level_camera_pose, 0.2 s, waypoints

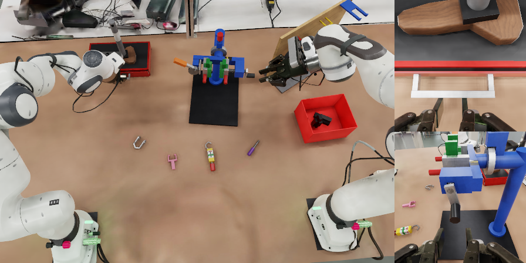R 249 979 678, -83 55 6, 8 0 100, 35. L -403 1226 819, 0 94 34, 100 -1 3, 30. Camera 1267, -1 91 41, 100 1 0
R562745419417555506508500600035 L399806455500594534600499503030

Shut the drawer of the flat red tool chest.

R562745419417555506508500600034 L399807456500594534600499503030
